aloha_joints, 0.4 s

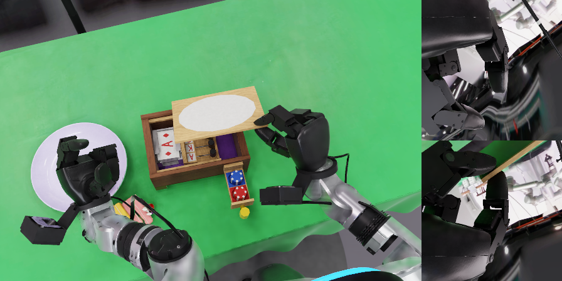R joints -4 -38 27 -3 -36 -1 -57, 318 -123 178, 84 42 -35, 38 1 92, 4, tips 17 77 127, 16 89 123, -32 41 64. L joints -52 -14 99 28 11 8 -73, 325 161 245, -4 -56 83, -90 -33 -27, 34, tips 4 -63 123, 4 -105 131, -39 -44 57. Camera 72 59 771, 38 -13 -92, -34 -94 0
[-0.901, -0.240, 1.730, 0.487, 0.187, 0.145, -1.275, 0.35, 0.004, -0.063, 0.123, 0.004, -0.105, 0.131, -0.039, -0.044, 0.057, -0.065, -0.656, 0.476, -0.053, -0.624, -0.024, -0.994, 0.04, 0.017, 0.077, 0.127, 0.016, 0.089, 0.123, -0.032, 0.041, 0.064]

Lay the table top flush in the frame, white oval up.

[-0.895, -0.236, 1.721, 0.495, 0.179, 0.133, -1.270, 0.42, 0.004, -0.064, 0.123, 0.004, -0.105, 0.131, -0.039, -0.044, 0.057, -0.050, -0.643, 0.495, -0.006, -0.634, -0.066, -1.042, 0.00, 0.017, 0.077, 0.127, 0.016, 0.089, 0.123, -0.032, 0.041, 0.064]
